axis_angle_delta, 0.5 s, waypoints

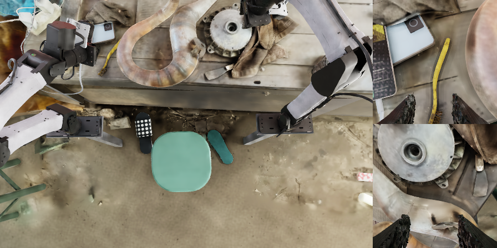R 294 -216 222, 17 18 -97, -97 -14 -20, 44. L 256 295 129, 61 -20 -77, -30 -95 0, 36. Camera -168 -30 904, 19 0 -98, -1 -100 -1

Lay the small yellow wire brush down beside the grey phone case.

right position: 0.0 0.0 0.0; gripper: 4.5
left position: -0.9 0.2 -0.7; rotation: 0.35 0.94 0.01 3.7; gripper: 3.6
